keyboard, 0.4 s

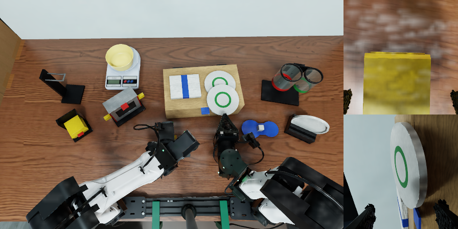R 165 677 228, 4 15 99, 0 99 -15, 49. L -30 744 156, -2 90 43, 99 -3 11, 89. Camera 799, -3 94 35, 100 3 0

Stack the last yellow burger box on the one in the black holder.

L> f10 w2
